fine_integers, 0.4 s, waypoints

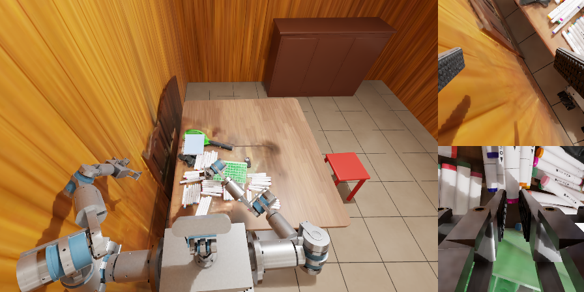R 625 15 66, 49 11 -86, 86 9 50, 13. L 456 370 459, 56 -2 -83, -51 -79 -32, 93. Camera -125 -38 1325, 62 -4 -78, -7 -100 -1
62453,1536,6569,18398,20716,6142,1335,45578,37014,45924,-27004,9256,-8357,9274

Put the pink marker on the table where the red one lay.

56913,1775,9125,18468,20665,6065,0,45456,36912,45702,-27003,9262,-8348,9274
